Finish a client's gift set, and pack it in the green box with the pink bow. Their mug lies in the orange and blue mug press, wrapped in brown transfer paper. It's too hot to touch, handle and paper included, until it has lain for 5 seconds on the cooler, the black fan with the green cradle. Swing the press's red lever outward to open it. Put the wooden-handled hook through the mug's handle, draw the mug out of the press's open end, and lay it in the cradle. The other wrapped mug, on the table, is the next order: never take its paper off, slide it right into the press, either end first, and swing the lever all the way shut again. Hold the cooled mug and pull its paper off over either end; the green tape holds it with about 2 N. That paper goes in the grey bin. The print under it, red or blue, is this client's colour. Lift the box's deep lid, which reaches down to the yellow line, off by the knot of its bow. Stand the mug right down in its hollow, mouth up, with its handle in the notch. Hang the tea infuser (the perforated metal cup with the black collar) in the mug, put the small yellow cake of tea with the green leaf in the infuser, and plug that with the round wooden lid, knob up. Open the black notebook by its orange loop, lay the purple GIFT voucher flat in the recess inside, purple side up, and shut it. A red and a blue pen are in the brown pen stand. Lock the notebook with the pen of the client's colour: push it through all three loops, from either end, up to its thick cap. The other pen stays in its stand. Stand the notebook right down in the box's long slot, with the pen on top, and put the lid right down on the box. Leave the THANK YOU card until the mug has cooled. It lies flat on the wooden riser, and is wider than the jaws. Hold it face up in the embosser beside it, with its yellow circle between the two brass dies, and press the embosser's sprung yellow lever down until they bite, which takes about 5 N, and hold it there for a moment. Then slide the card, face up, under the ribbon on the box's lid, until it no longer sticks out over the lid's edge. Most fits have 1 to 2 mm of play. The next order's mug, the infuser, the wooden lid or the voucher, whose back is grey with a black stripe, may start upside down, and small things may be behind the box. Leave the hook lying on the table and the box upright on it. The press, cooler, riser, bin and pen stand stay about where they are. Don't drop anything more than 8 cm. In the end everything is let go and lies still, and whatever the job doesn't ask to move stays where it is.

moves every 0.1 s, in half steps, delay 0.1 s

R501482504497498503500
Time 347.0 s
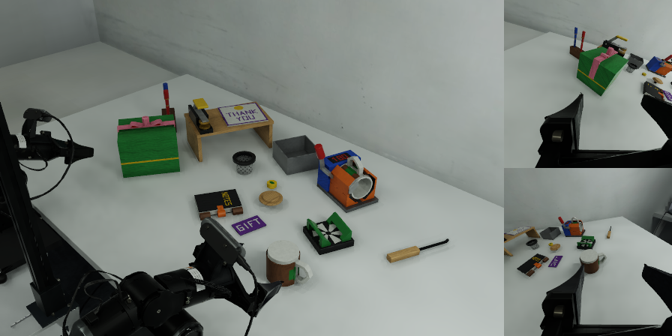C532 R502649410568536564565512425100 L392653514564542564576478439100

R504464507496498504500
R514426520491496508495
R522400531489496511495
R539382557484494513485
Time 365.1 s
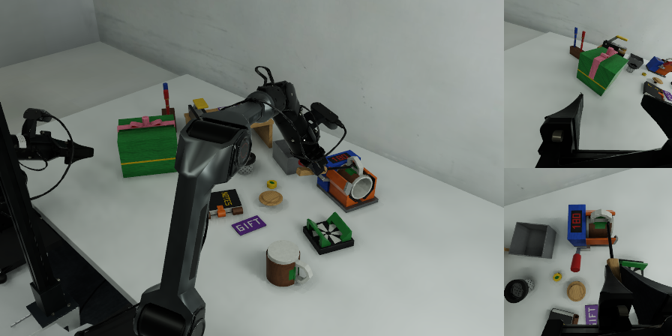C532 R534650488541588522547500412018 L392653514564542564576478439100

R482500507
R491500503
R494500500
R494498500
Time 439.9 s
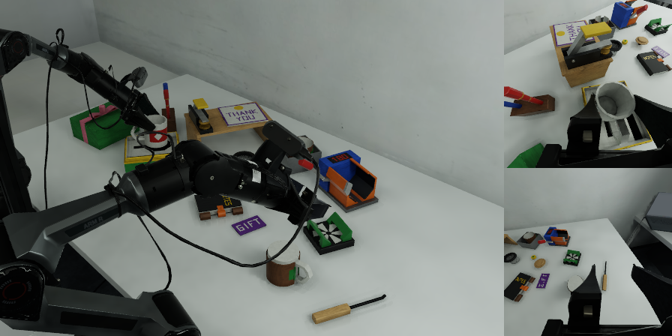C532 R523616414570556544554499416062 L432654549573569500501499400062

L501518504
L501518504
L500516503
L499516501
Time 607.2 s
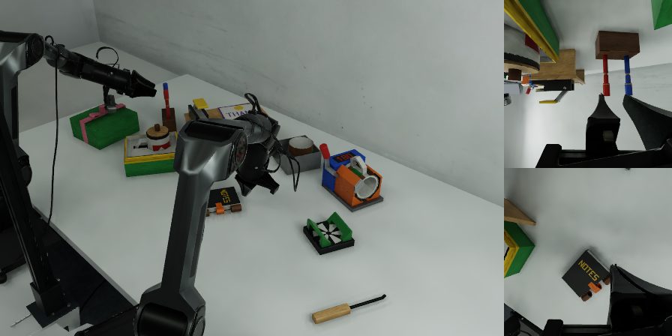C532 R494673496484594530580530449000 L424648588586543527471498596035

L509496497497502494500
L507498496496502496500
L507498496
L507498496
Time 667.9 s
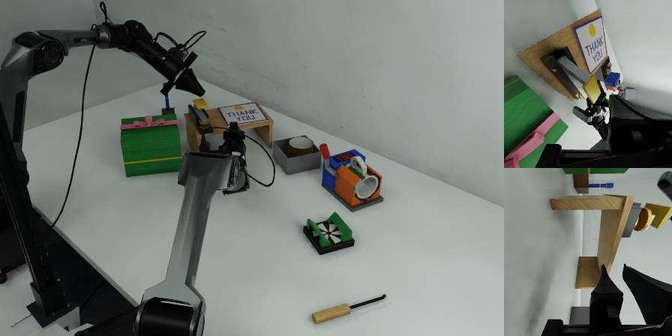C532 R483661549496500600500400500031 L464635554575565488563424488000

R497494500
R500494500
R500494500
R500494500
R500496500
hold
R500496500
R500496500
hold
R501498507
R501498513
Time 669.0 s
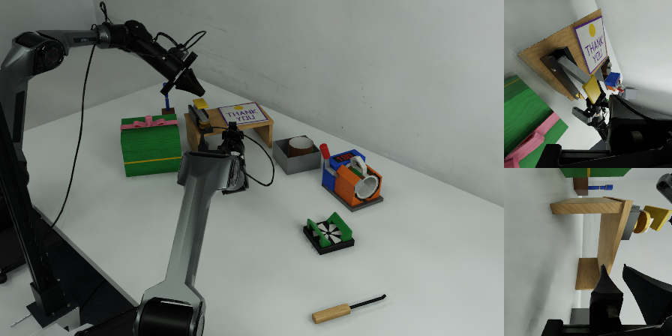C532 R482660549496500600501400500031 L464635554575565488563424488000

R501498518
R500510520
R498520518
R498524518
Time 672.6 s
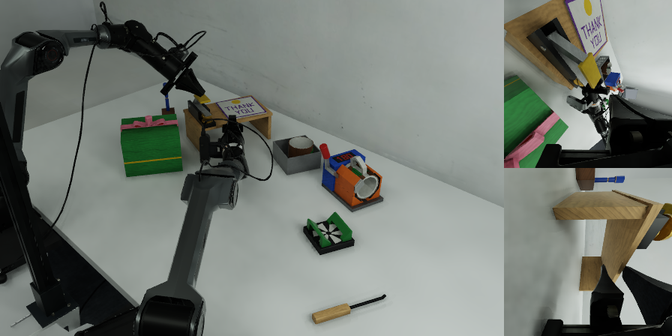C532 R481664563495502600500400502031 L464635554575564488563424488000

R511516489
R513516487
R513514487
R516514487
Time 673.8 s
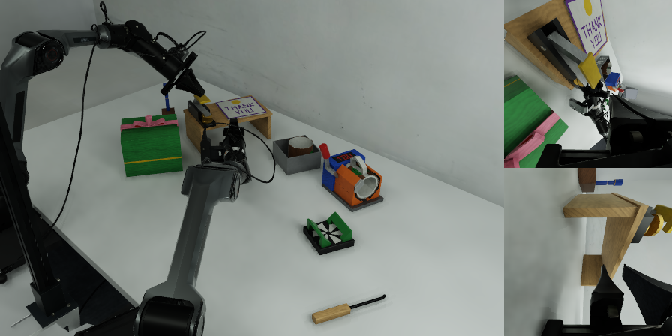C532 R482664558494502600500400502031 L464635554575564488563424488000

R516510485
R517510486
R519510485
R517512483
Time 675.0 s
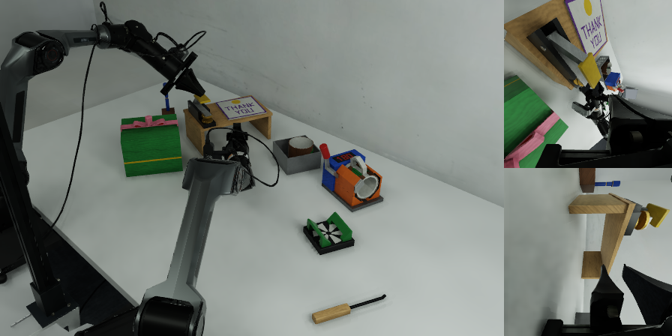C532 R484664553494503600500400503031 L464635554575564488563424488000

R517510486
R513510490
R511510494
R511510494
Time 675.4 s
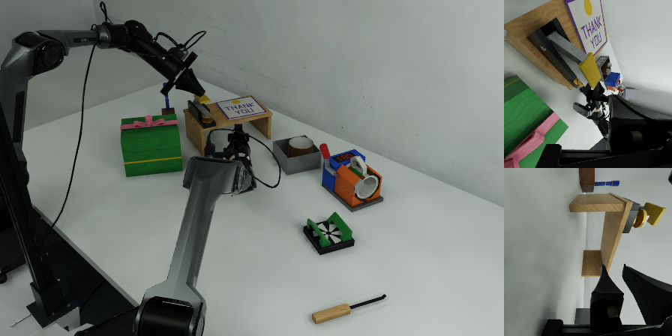C532 R485664551494502600500400502030 L464635554575564488563424488000

R510496496501504499500
R510484496503504500500
R509472497506502500500
R507460499506502500500
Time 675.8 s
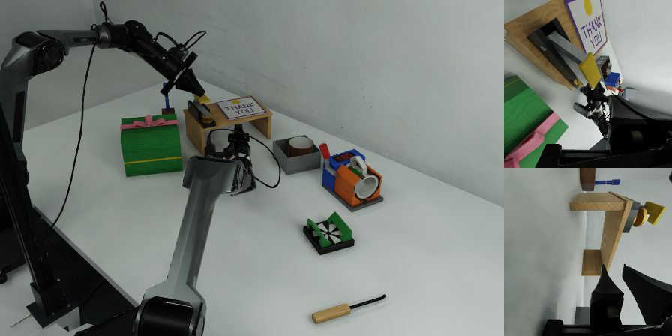C532 R485664551495502600500400502030 L464635554575564488563424488000

R507466499
R506478500
R506492500
R507498499
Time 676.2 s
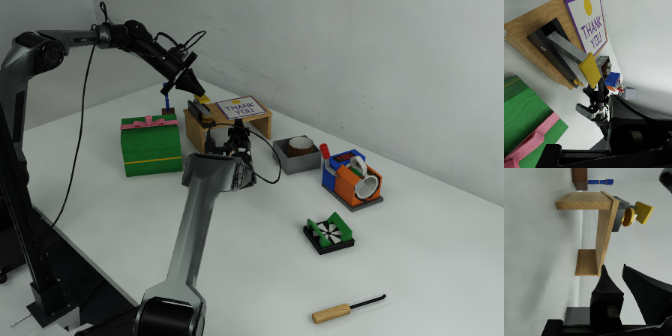C532 R486659551495500600499400500030 L464635554575564488563424488000

R507496499
R506498500
R506498500
R504498499
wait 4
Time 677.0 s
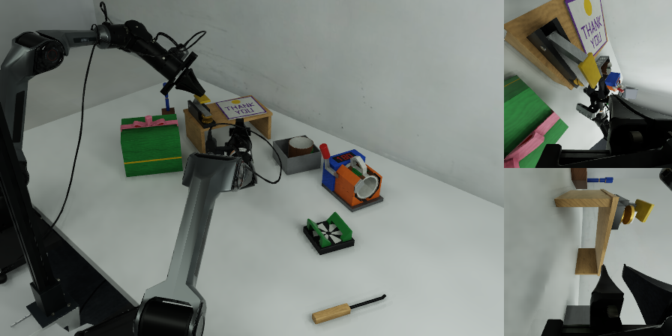C532 R486659551496500600500400500030 L464635554575564488563424488000

hold
R486502508500498500534
R473504515500498500534
R457504522500498500521
R447510526
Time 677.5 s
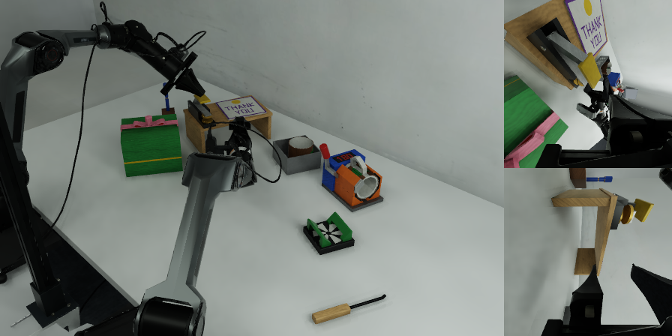C532 R486658552496499600500400499062 L464635554575564488563424488000

R443516528
R446518525
R464516521
R479514518
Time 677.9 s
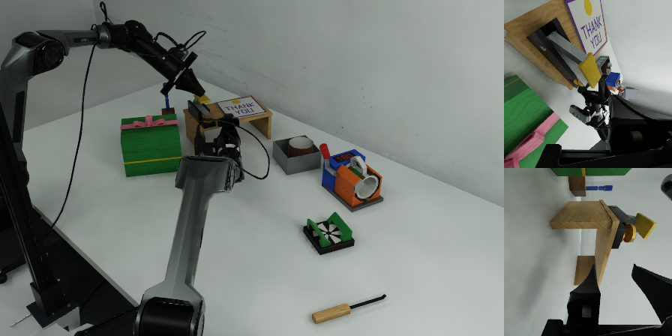C532 R478659556495499600500400499064 L464635554575564488563424488000

R490512515
R491512514
R493510513
R493510513
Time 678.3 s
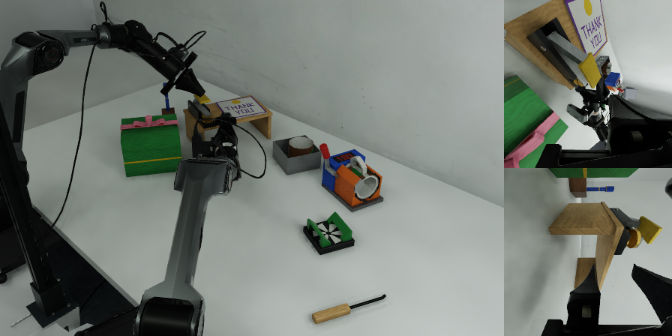C532 R477659558496500600500400500064 L464635554575564488563424488000

R491510514
R491510514
R490512513
R487512513
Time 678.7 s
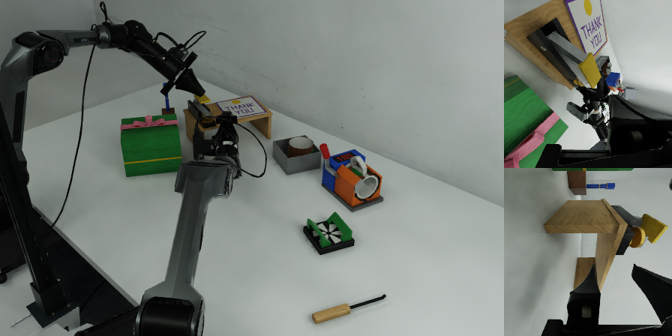C532 R478659560497499600500400499064 L464635554575564488563424488000

R487512513
R487510513
R486510511
R486510511
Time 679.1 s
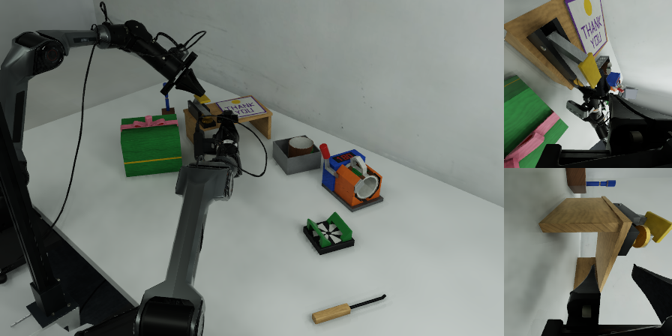C532 R478659561497499600500400499064 L464635554575564488563424488000

R484512513
R484512513
R483512511
R484510510
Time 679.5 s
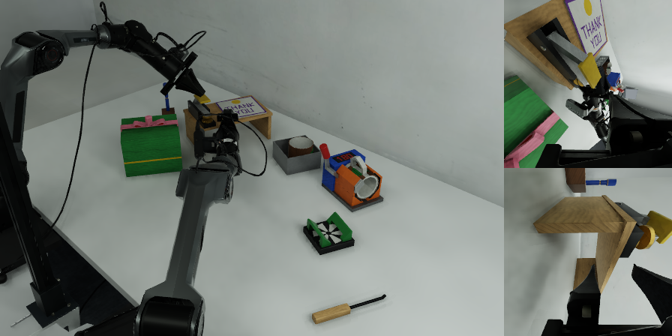C532 R478659563497499600500400499064 L464635554575564488563424488000

R486510508
R486510505
R486512503
R486512503
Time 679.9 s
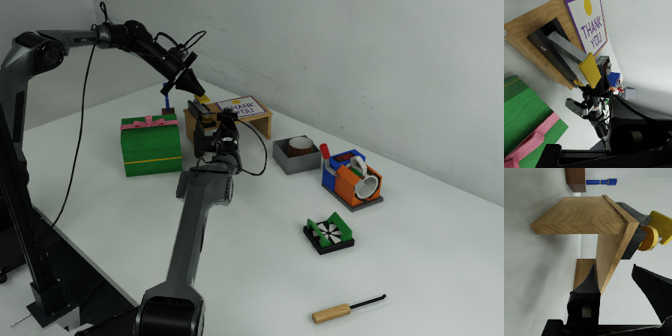C532 R478659564497500600500400500064 L464635554575564488563424488000

R486512503
R486512503
R489510503
R493504501
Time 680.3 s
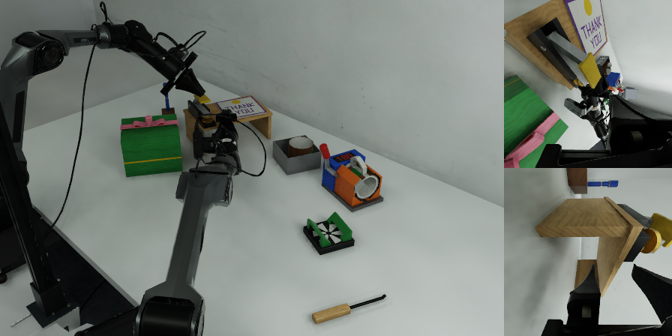C532 R477660564496500600500400500064 L464635554575564488563424488000

hold
hold
hold
R500498500501500501460
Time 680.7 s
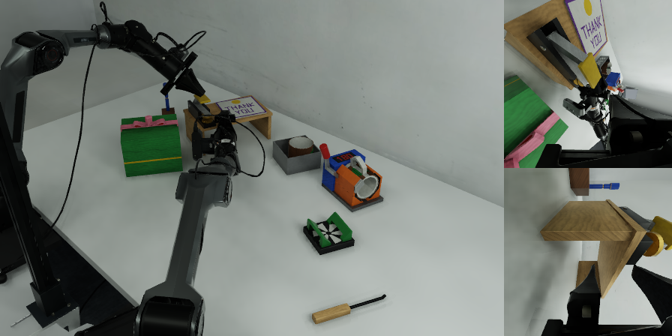C532 R476660564495500600500400500064 L464635554575564488563424488000

R500500500500500503460
R500500500501500501460
R500500500500500500469
R500500500500500500482
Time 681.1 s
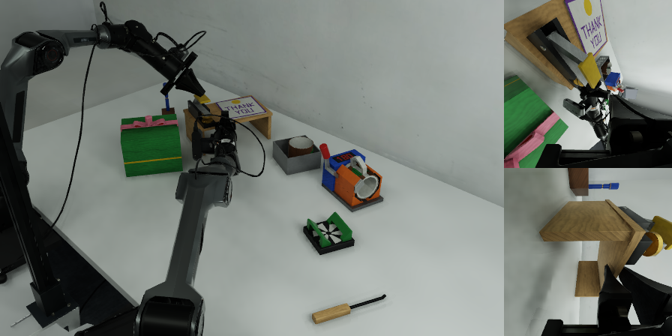C532 R476661564495500600500400500013 L464635554575564488563424488000

R500498500500500500493
R500498500501500501493
R500498500501500501493
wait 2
R500498497
R499498496
R499498493500502500493
R499498490
R499500490
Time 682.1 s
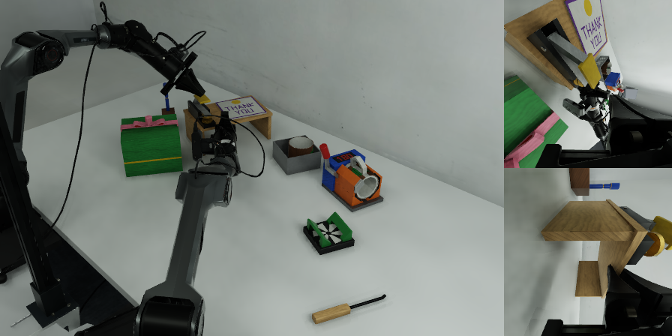C532 R476661564496500600500400500008 L464635554575564488563424488000

R499500490500504500493
R499500487
R499500487
R499500487
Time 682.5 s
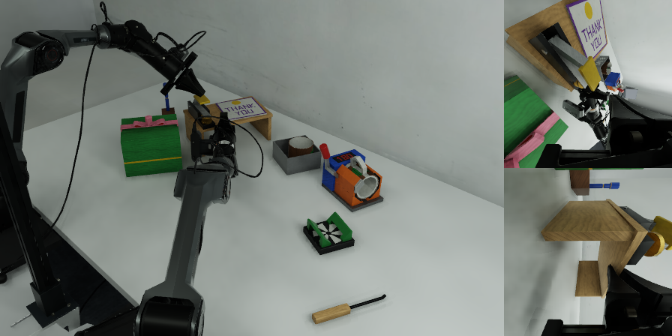C532 R476661562497500600500400500008 L464635554575564488563424488000

R500500489500504500493
R499500487
R499500487
R500500486500504500493
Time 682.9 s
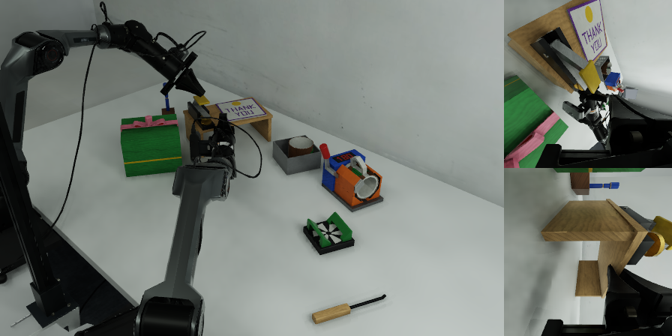C532 R476661561499500600500400500008 L464635554575564488563424488000

R500500486
R500500486
R500500486500504500493
R500500486
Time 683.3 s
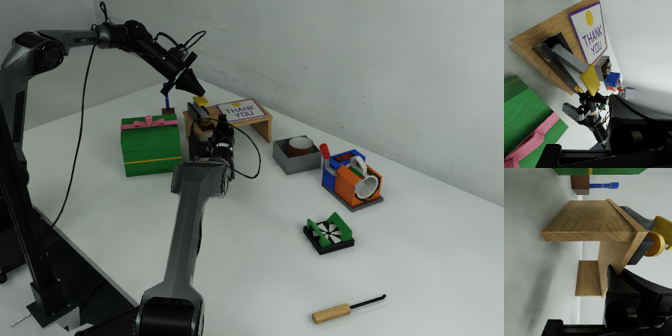C532 R476661559500500600500400500008 L464635554575564488563424488000

R500500486500504500493
R500500486
R500500483500504500493
R500500483500506500493
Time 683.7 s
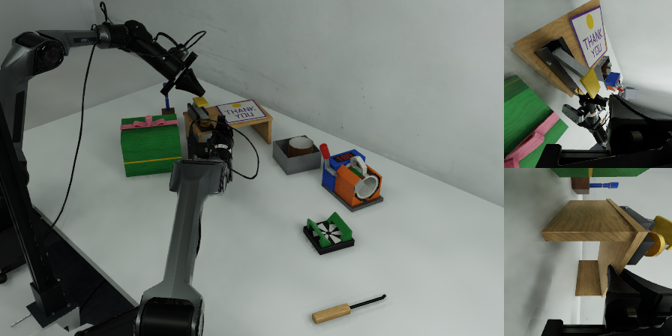C532 R476661558501500600500400500008 L464635554575564488563424488000

R500502483
R500500483
R500500483500504500493
R502502482500506500493
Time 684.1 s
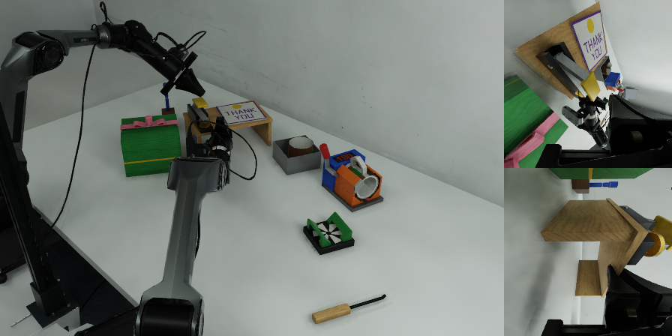C532 R475661556503500600500400500008 L464635554575564488563424488000

R502502482
R502502484
R502500490
R501500493
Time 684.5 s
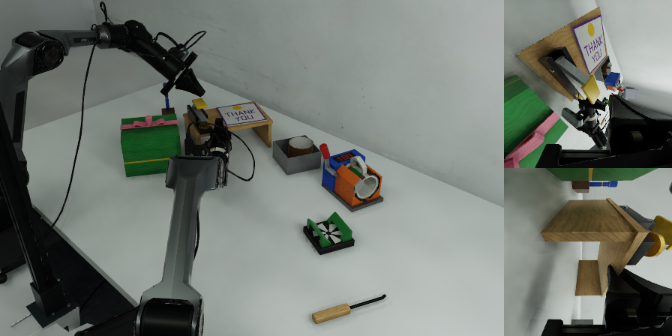C532 R475661554505500600500400500008 L464635554575564488563424488000

R501500493
R501502493
R501500493
R501500493
R501500493
R501502493
R501502493
R501500493
R501500493
R501502493
R501502493500502500540
R501500493500502500540
R503500494500502500540
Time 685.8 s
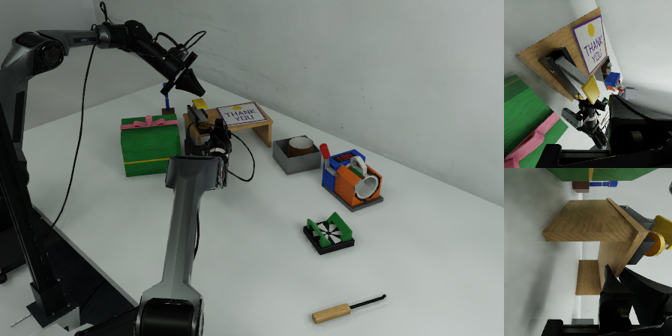C532 R475661554506500600500400500027 L464635554575564488563424488000

R501496499500500500528
R500492500501500499514
R500494500501500499505
hold
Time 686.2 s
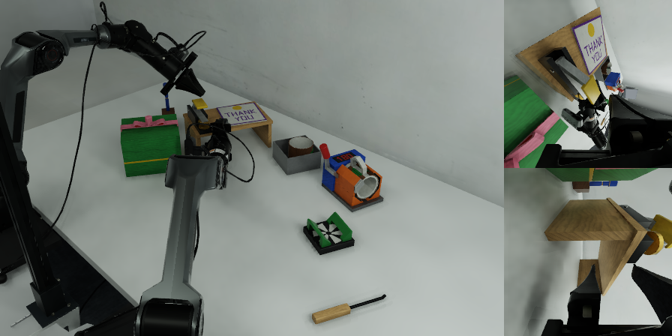C532 R475661553506500600501400500063 L464635554575564488563424488000

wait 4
R501502504
R504502510500498500500
R505502514
R505504517497496500500
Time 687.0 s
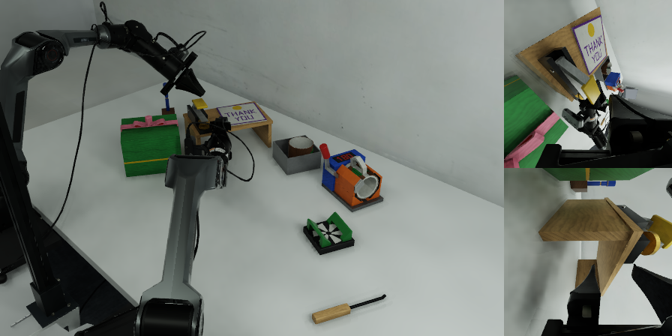C532 R475659554506498600500400498064 L464635554575564488563424488000

R505514517496494501500
R508518517496494501500
R510518516496496501500
R511518514
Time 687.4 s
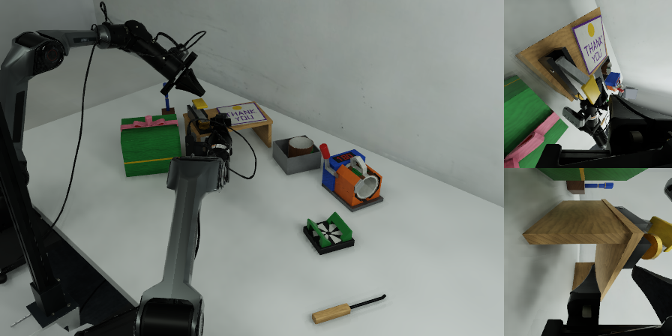C532 R475659556503498600500400498064 L464635554575564488563424488000

R508516514496498501500
R510516516496496501500
R511516514496496501500
R511516514
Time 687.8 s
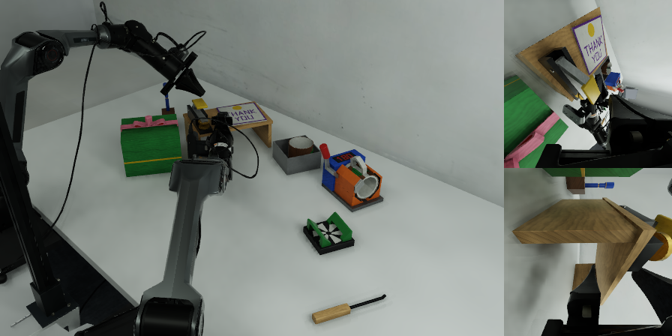C532 R476659559501498600500400498064 L464635554575564488563424488000

R510516513496498501500
R510516513
R510516513496498501500
R511518511494496500500
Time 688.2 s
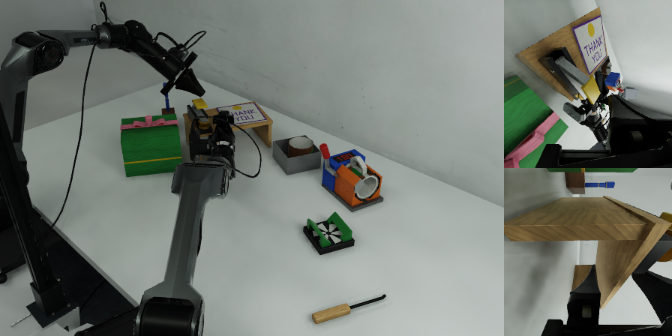C532 R476659560499498600500400498064 L464635554575564488563424488000

R511516511
R511516511
R511516511
R510516510496498501500
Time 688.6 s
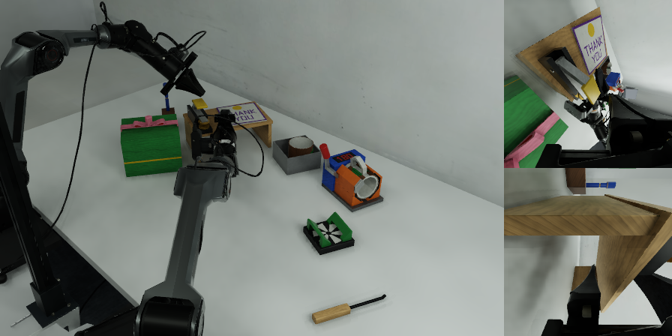C532 R477659562498498600499400498064 L464635554575564488563424488000

R510516510
R511516511
R513516510496498501500
R513518510
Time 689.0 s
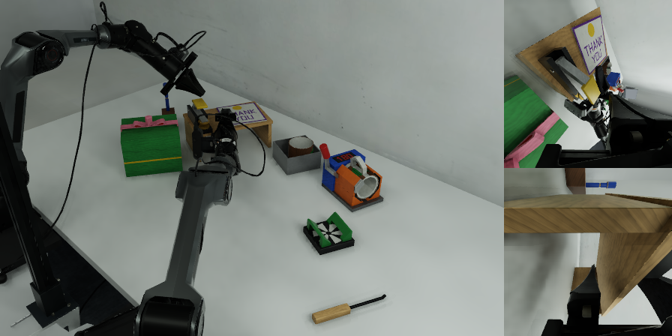C532 R477659564496498600500400498064 L464635554575564488563424488000

R513518507
R510518504
R510516502
R510514502
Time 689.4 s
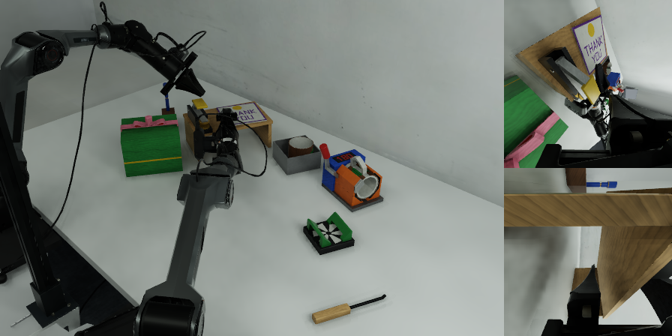C532 R477659565495499600500400499064 L464635554575564488563424488000

R510514502
R510514502
R508512500
R506510500
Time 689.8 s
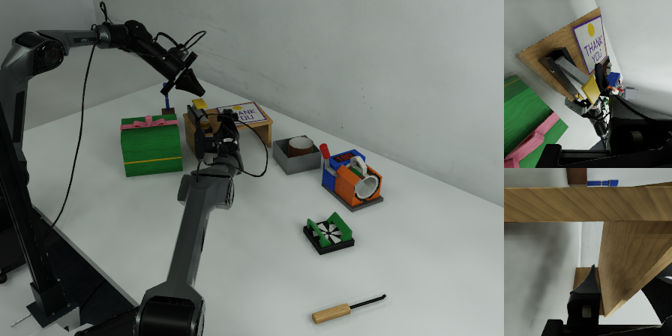C532 R478660565495500600500400500064 L464635554575564488563424488000

R501504501
hold
hold
hold
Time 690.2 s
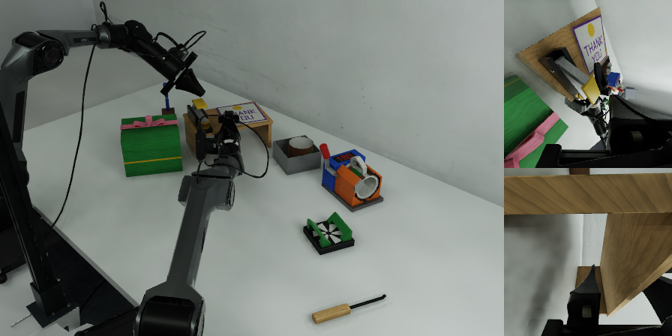C532 R479661565496500600500400500064 L464635554575564488563424488000

hold
R499498499500500500460
R499498499500500500460
R499500499500500500473
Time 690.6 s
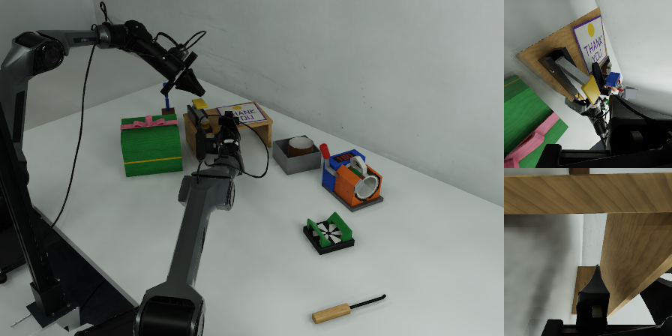C532 R479661565496500600500400500041 L464635554575564488563424488000

R499500499501500499491
hold
hold
hold
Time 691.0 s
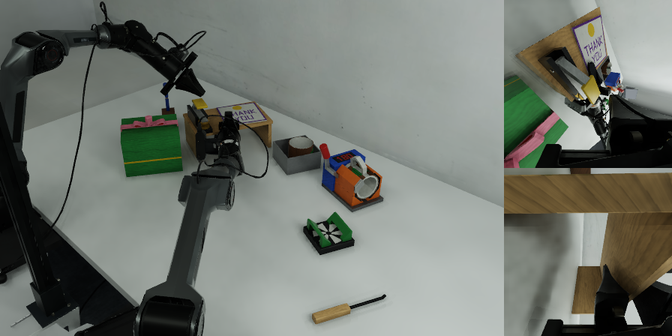C532 R479661565496501600500400501023 L464635554575564488563424488000

hold
R503504500499500501500
R504512499
R506520500496500501500
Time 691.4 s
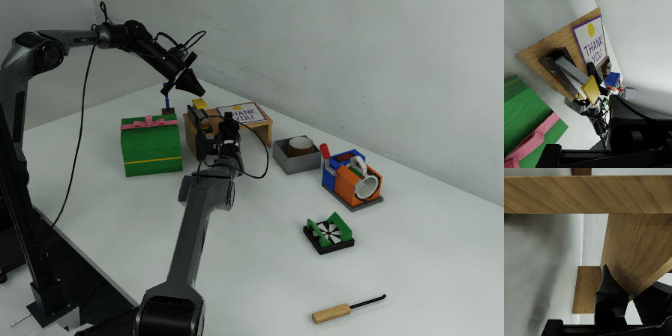C532 R478662565496500600500400500023 L464635554575564488563424488000

R507526499
R507526499
R507524499
R509524497494502500500
R509524494494502500500
